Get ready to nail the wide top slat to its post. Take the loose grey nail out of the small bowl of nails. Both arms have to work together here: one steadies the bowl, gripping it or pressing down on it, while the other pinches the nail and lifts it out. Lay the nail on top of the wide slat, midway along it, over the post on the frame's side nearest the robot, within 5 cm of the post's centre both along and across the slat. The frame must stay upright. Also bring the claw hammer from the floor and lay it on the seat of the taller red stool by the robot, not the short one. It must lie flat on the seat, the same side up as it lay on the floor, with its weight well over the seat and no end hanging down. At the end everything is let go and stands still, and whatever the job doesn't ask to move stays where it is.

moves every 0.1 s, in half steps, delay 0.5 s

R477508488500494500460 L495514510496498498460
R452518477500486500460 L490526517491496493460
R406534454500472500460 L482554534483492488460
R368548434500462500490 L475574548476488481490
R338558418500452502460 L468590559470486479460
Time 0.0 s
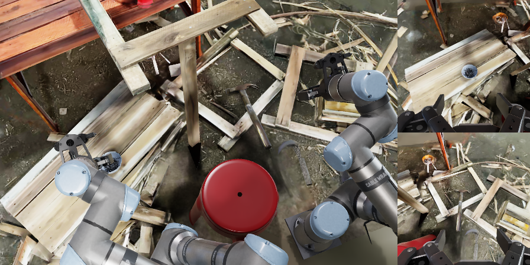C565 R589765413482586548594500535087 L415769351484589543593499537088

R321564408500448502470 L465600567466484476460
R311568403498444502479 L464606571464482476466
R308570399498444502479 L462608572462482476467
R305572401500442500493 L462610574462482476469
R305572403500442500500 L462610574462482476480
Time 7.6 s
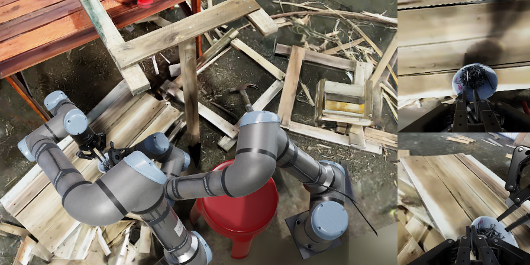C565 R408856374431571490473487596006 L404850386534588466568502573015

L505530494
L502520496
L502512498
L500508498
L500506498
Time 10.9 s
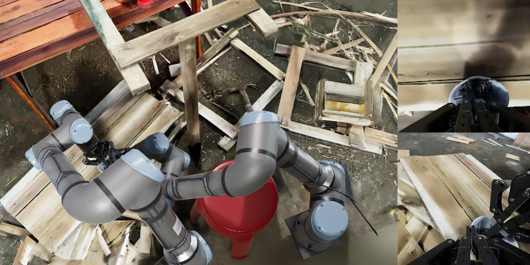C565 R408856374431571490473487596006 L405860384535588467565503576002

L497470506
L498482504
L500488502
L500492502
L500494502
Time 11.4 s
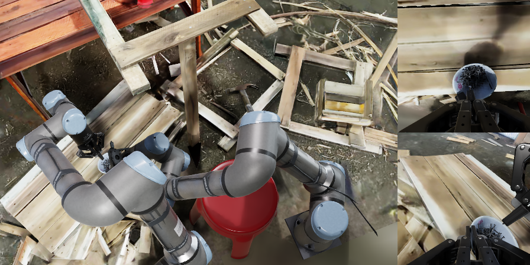C565 R408856374431571490473487596006 L403848386535588467565503576002

L500494502
L500494502
L500494502
L500494502
hold
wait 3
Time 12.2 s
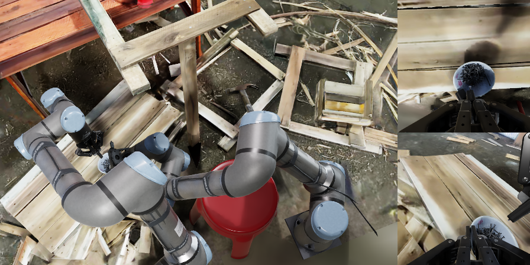C565 R408856374431571490473487596006 L403845387535588467565503576002

hold
R502502500500500498538 L502474496502492502499
R500502500500500498538 L503446492504484504499
R502502500500500498538 L506394485505468509499
R502502500500500498538 L508350479507456513499
R504484502500500500524 L511316475508446515499
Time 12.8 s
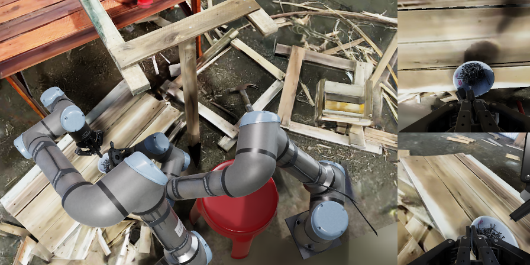C565 R408856374431571490473487596006 L403844387534588467565503576002

R508468505500500502509 L511294473508440517499
R519440510 L511280473510436517499
R529410513500500502500 L513276471510434517499
R567396511494506497500 L517274472510434515499
R602390509491512493500 L521272474511434513499
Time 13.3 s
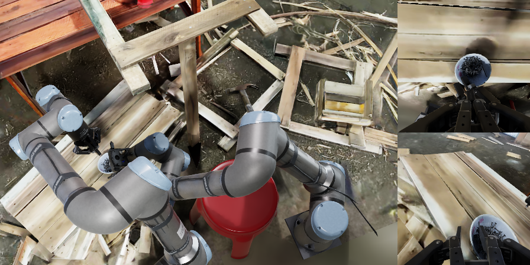C565 R409857374432572490473488596040 L404834386535590472556503582002

R642392505485518486500 L527272477511432511499
R671398502482522484500 L530272479511432509499
R691406500478526482500 L536274480513432505499
R701412499476528479500 L540274482514432503499
R709422506476532477500 L544274485514430500499
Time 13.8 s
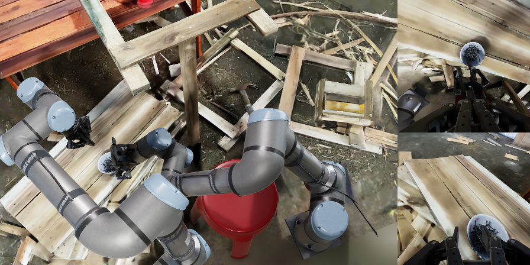C565 R413849376432573490474489596044 L405801382533594488527503596002

R712430511474534475500 L548274487514430498499
R715442521474538475500 L550276487514430498499
R718452529475540473500 L552276487517430496499
R717468541475544471500 L553276490517430496499
R718480551475546469500 L555276492517430496499
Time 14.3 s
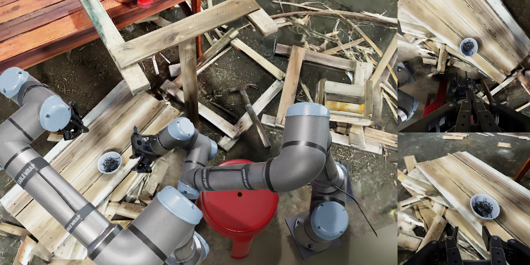C565 R438835376438578490485501599044 L410767379530595505492497600002

R717492559475548469500 L566282505517428494499
R714498565475550469500 L575288518519424490499
R714504569475550467500 L598312545522422486499
R711506573475552467500 L617332571522420484499
R709512581477552467500 L638374599524422480499
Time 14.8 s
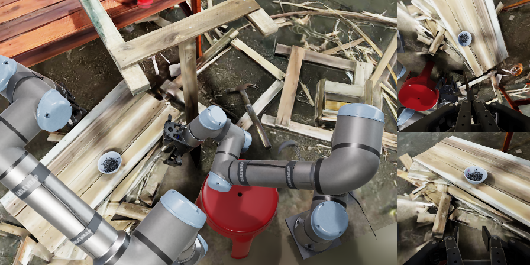C565 R471827380448585490506515599044 L417732378525594523456490589002

R704518588477552467500 L650406623524426478499
R692528605480554466500 L658444642525430476499
R680536620480554466500 L663472650525436474499
R658546642484554466500 L666490659525440474499
R638558658485554468500 L666502661525442474499
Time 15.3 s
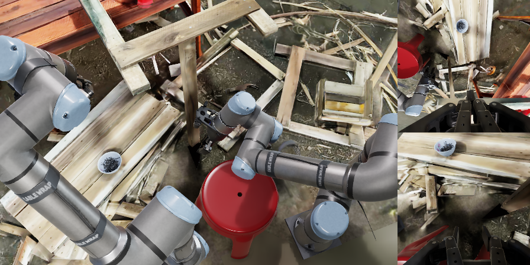C565 R503828390461591491534524591044 L430702382517590541425485564002

R610568673487550470500 L663510654523448476499
R589576685491548471500 L657516646522454478499
R570582693493546473500 L643524628518462482499
R557588697495544473500 L631528613514472485499
R549590700495542473500 L618530597509478489499
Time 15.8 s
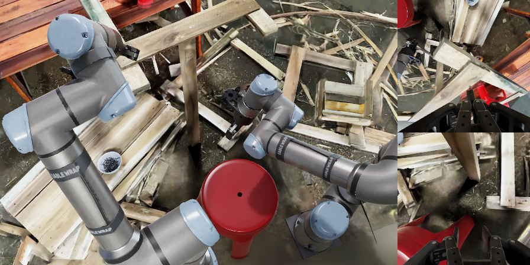C565 R531833406475596489562524575044 L453693403509582556406489531002

R543592702497542474500 L611532586507484491499
R541594701497542474500 L589528568505488494499
R539594703497542474500 L571522554504492496499
R537586685497538475500 L547516535502496496499
R532578668496534479500 L528510523
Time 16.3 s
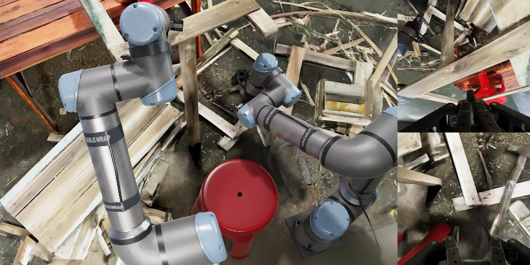C565 R544844434487599489582517555044 L475695423503575566400496508002

R526560632498526484500 L515506514
R520544599499520488500 L507504509
R513528564501512492500 L503504506
R506514539500508496500 L502504504
R504506523 L502502504
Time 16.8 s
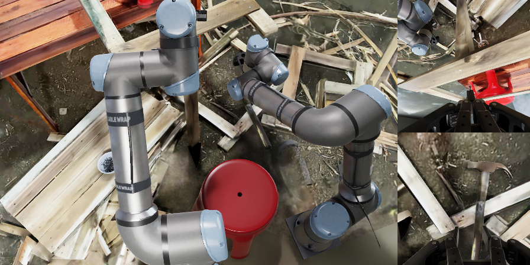C565 R550858463499599488593506536044 L488699432501574568400500502002

R500500514
R499498508
R499498506
R498498504
R498498504
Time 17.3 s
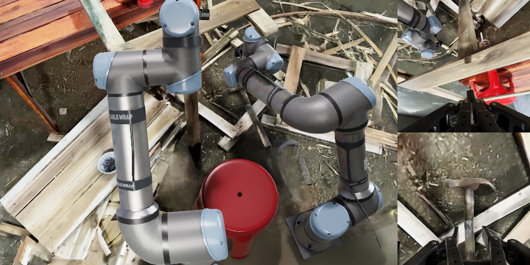C565 R553865477503599486596500527044 L489699434502573568400500502002

R498498504
R498496504
R498496504
R500498504
hold
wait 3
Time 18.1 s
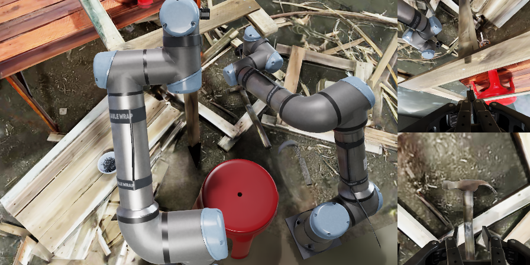C565 R553866478503599486597500526044 L489699434502573568400500502002

R502520496500500500517 L500514500498500502499
R503542490500500500517 L502528498496500502499
R506584481500500500517 L502542498494500501499
R509620471500500500517 L504546496494500501499
R509636471 L504546496494500501499
R507642471 L504546498494500499499
R507624475 L504538498
R504606480 L502532498
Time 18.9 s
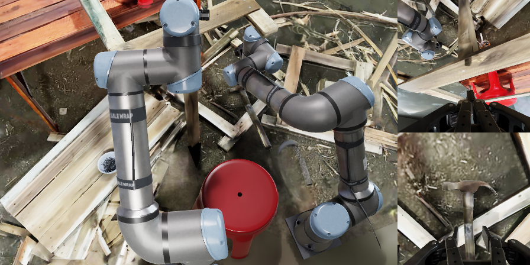C565 R553868478503599487597500526059 L489702434501574567400500502002

R503572486 L502520498
R501546490 L502512498
R501526494 L502504498
R501512494
R500506496
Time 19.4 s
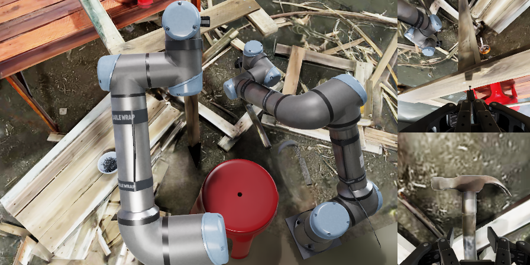C565 R555888474503599487597500526061 L490709434501577564400500502002

hold
hold
hold
R498496500
R498496500
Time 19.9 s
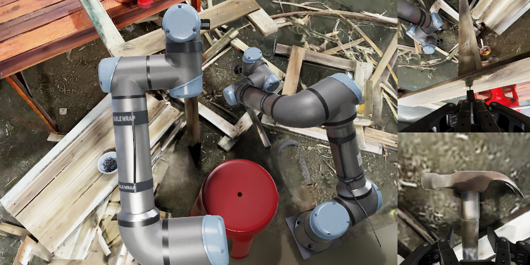C565 R555893473503599487597500526061 L490710434501577564400500502002

R498496500
R498496500
R500496500
R500496500
R500496502
R500496502500500500460 L498502500500500502524
R500496502500500500460 L498502500500500502524
R500496502500500500460 L498502500500500502524
L500500500500500500524
R500496502500500500460 L500482496500500500517
R500498502500500500470 L499464490
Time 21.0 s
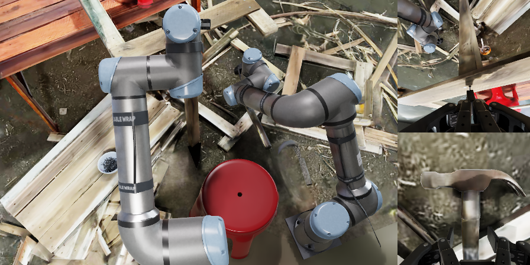C565 R555894473503599487597500526061 L490710434501577564400500502002

R500498502500500500469 L500444478
R500498502502500500469 L499434470
R500474502 L499424458
R500448500 L497420449
R499410494510500503490 L497430453
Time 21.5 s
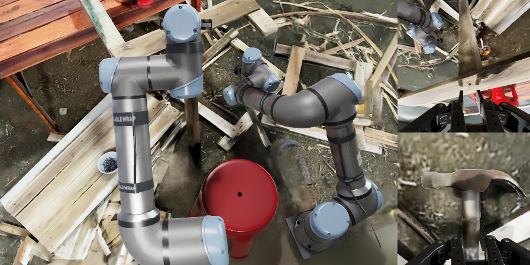C565 R555894473504599486597500526030 L490709433501577564400500502026

R498378486518500504490 L498442460
R496370481521500506490 L499462472
R496370479523500507490 L498478484
R496394483519500506490 L499490492
R497418488516500504490 L498496498
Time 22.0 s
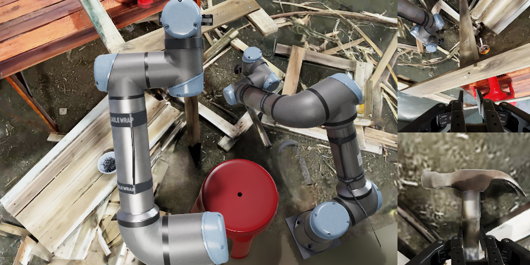C565 R555890473503599487597500526031 L490698428501576564400500502026

R499446492512500503490
R498468496508500501490
R500482498
R500490500
R500494500
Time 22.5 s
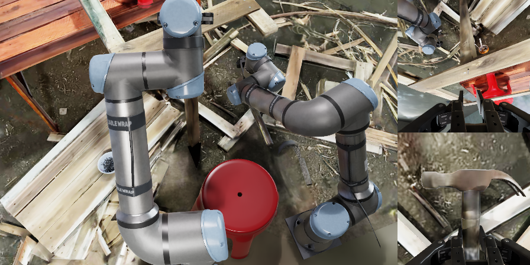C565 R554874470501600496597500526031 L490694424501576564400500502026

R500496502
R500496502
hold
hold
hold
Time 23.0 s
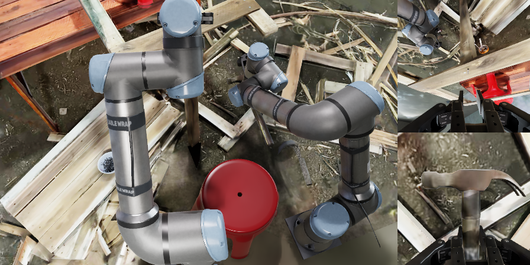C565 R554869469500600500597500526031 L490693424501577564400500502026

R496480479500498502490
R494462459500496502490
R491426417500492500490
R486398382500490500490
R485374356500488500490
R485362339500488500490
R484356331498488500490
R484352327498488500490
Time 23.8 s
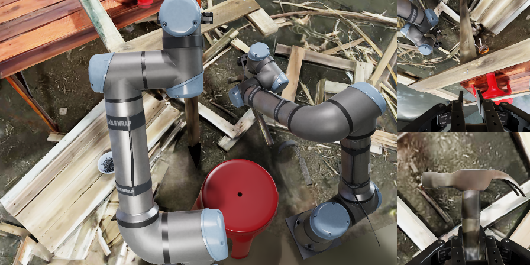C565 R554865467500600500596500527031 L490693424501577564400500502026

R484352325498486500490
R485354323500486500490
R483360317500486500490
R482368313500486500490
R479382305500486500490
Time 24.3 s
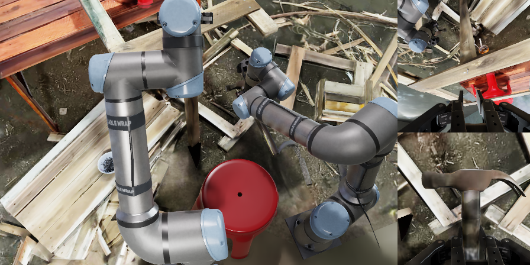C565 R551845444500600500595500533031 L490693424501577564400500502026

R477394298500484500490
R474412290500484500490
R473426284498484500490
R469444279498484498490
R468460275498484498490
